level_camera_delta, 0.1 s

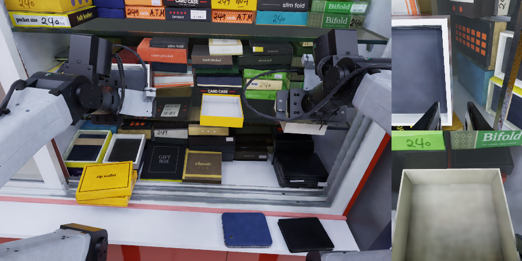R 260 287 519, 8 66 75, 100 -3 -8, 98. L -181 278 537, -1 50 87, -1 87 -50, 23. Camera 538, 1 55 83, 100 -2 0

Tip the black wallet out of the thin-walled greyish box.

R500498501501500500501 L500500500500500500499
